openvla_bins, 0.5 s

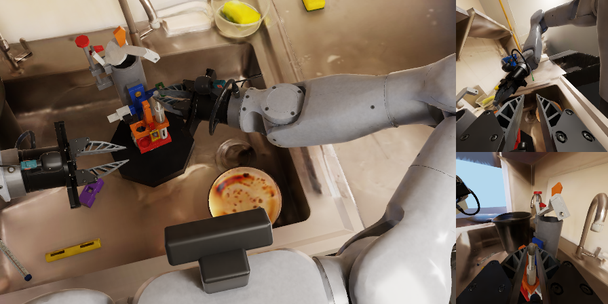R -132 -109 914, -93 -19 30, 31 -85 43, 12. L -181 7 802, 92 -19 36, 24 96 -12, 20. Camera 1115, 0 -44 -90

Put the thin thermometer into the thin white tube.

128 132 136 128 128 128 0 128 128 128 128 128 128 61
